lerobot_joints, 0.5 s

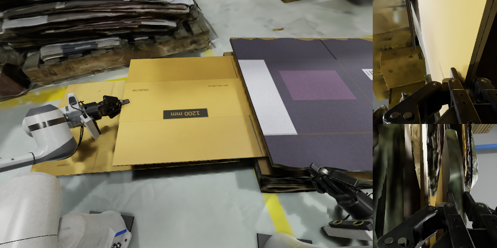R joints 24 -64 -127 -160 8 121 -45, 263 -372 139, 65 76 10, -1 -13 99, 18. L joints -70 -65 107 -148 -40 156 52, 488 337 130, 58 -77 -25, -5 27 -96, 16. Camera 72 -10 684, 51 10 -86, 11 -99 -5
{"right_j1.pos": 23.7, "right_j2.pos": -64.2, "right_j3.pos": -126.5, "right_j4.pos": -160.3, "right_j5.pos": 8.3, "right_j6.pos": 121.3, "right_j7.pos": -45.3, "right_grip.pos": 21, "left_j1.pos": -69.6, "left_j2.pos": -64.8, "left_j3.pos": 107.0, "left_j4.pos": -147.9, "left_j5.pos": -39.5, "left_j6.pos": 155.6, "left_j7.pos": 52.3, "left_grip.pos": 18}

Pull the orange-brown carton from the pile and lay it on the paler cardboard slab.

{"right_j1.pos": 23.2, "right_j2.pos": -63.8, "right_j3.pos": -126.3, "right_j4.pos": -160.5, "right_j5.pos": 8.1, "right_j6.pos": 121.3, "right_j7.pos": -45.3, "right_grip.pos": 0, "left_j1.pos": -67.9, "left_j2.pos": -60.1, "left_j3.pos": 112.4, "left_j4.pos": -141.0, "left_j5.pos": -33.6, "left_j6.pos": 143.3, "left_j7.pos": 49.5, "left_grip.pos": 0}
